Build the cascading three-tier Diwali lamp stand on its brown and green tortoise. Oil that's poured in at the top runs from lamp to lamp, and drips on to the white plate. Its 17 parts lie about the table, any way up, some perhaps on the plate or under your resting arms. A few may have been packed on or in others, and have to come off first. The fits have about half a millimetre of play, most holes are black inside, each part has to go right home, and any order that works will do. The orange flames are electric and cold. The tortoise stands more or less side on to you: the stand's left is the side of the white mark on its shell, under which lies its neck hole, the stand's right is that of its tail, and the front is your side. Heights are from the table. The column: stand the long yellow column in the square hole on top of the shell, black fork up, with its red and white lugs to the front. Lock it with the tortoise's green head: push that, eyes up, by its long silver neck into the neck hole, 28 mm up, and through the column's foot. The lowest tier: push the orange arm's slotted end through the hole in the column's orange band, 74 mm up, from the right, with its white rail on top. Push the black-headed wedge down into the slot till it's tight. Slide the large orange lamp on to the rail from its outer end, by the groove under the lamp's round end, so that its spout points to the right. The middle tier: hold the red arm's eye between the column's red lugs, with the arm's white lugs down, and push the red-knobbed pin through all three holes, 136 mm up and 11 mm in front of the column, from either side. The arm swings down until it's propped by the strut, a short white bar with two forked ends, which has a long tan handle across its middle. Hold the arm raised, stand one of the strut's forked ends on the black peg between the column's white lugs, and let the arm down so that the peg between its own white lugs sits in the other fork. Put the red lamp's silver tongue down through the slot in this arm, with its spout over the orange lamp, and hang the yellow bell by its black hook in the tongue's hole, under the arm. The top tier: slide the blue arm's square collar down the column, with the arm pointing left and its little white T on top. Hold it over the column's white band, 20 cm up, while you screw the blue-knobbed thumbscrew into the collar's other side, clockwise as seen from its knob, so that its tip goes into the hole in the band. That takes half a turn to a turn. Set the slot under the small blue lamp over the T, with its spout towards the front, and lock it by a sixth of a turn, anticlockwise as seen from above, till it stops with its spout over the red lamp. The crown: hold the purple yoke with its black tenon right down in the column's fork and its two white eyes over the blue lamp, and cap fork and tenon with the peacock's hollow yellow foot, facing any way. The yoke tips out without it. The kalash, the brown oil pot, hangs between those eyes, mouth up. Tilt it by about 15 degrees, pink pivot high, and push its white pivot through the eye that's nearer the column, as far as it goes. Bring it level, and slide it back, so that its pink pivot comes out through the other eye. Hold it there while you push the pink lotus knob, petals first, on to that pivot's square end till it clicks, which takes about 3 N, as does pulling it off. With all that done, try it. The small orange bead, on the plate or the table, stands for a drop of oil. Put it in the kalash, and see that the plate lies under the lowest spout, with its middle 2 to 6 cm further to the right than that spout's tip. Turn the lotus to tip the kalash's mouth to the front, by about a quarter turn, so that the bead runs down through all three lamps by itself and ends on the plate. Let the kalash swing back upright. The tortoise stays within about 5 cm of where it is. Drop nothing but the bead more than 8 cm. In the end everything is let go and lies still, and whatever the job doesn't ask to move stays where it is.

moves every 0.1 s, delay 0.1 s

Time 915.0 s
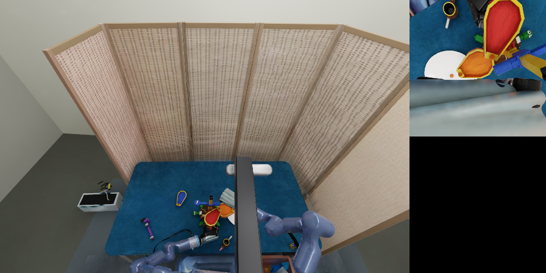C546 R531759362495600505411493545013e605676304 L506812348498530596595530493018e422754280

hold
L497500495
L494501489
L489501478
L486501471
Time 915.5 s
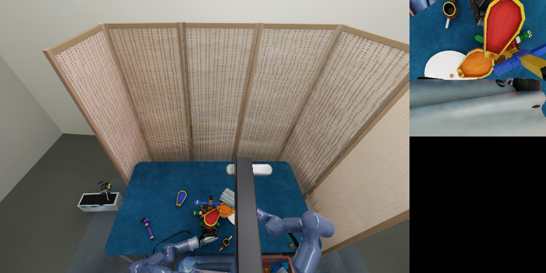C546 R531759362495600505411493545013e605676304 L505812346498529596595530493021e421753278

L477495477497497495500
L469488487495494491500
L471487494496494491500
L472485498496493491500
L469484499494492489500e488489490
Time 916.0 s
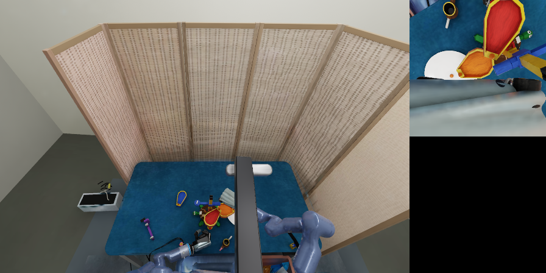C546 R531759362495600505411493545013e605676304 L494809337495533594598522497021e415750268

L471485500495493490500e489489493
L471486501495493489500
L469485501494491488500
L476489502496493491500
L477489503495493490500
